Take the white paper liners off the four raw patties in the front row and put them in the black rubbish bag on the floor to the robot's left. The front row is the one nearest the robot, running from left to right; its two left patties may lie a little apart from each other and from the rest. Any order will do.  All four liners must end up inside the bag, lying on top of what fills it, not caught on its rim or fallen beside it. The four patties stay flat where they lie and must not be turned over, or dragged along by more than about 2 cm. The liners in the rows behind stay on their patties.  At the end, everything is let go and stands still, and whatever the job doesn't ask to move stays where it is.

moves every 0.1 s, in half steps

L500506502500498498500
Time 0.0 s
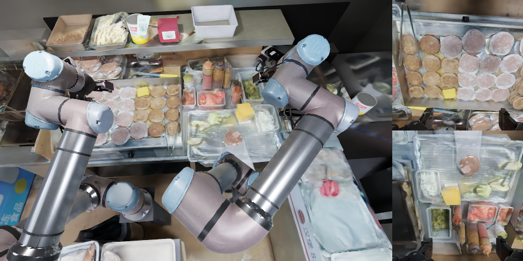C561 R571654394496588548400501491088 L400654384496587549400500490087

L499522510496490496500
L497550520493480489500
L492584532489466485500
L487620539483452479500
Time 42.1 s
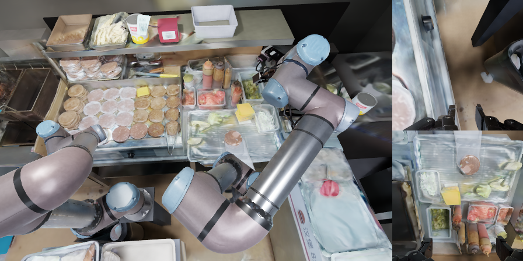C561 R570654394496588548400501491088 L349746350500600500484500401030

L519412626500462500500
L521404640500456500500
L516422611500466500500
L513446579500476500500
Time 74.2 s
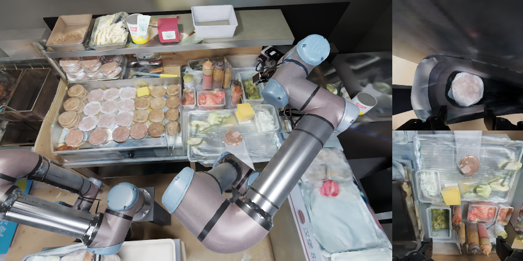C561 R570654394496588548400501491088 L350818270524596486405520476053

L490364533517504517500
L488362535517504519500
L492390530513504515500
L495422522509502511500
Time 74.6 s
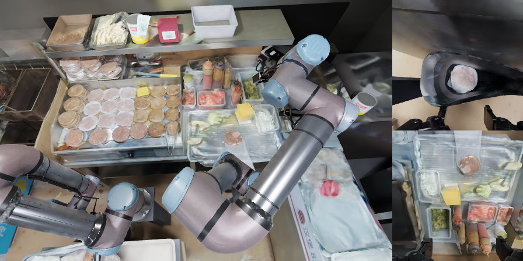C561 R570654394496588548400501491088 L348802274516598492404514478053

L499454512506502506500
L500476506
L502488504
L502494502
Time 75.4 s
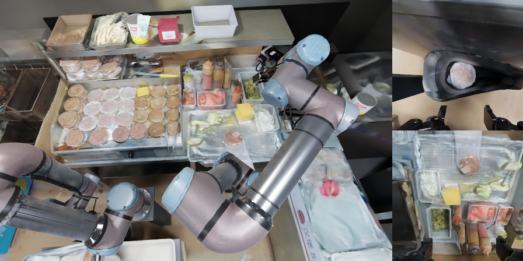C561 R570654394496588548400501491088 L348797275514599494403512479053

hold
hold
hold
hold
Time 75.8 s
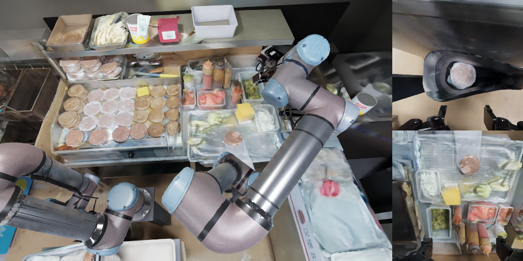C561 R570654394496588548400501491088 L349798275514599494403513479053

hold
hold
hold
hold
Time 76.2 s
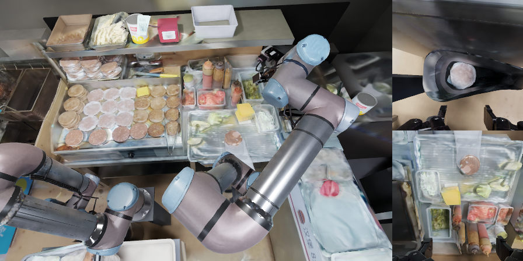C561 R570654394496588548400501491088 L349798275514599494403513479053

hold
hold
hold
hold
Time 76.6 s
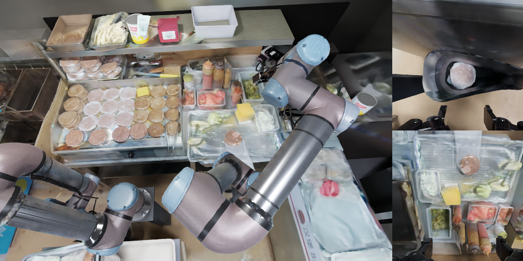C561 R570654394496588548400501491088 L349798275514599494403513479053

done
